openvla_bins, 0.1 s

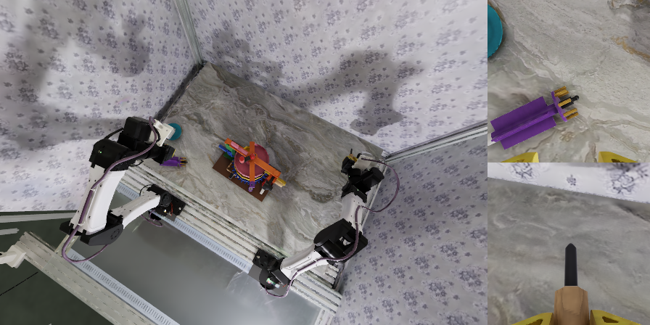R 522 -19 901, 24 -69 68, 96 27 -6, 15. L -297 -54 721, 18 -12 98, 88 46 -11, 26. Camera 942, 0 -23 -97

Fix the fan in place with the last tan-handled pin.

128 128 128 128 128 128 0 128 128 128 128 128 128 69
